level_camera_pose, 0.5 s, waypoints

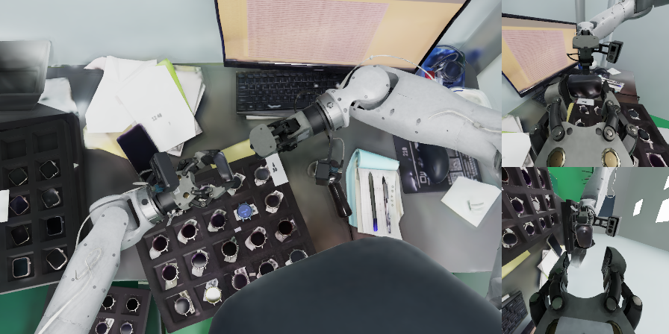R 12 745 259, -88 17 -45, -15 -99 -8, 63. L -53 765 228, 89 -13 43, 44 0 -90, 56. Camera 1002, 0 96 29, 100 0 0
R503686315412517455485401492063 L487691307589487543544500410056

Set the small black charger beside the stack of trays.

R517684322412518456485402491064 L474696302590510542542502409042
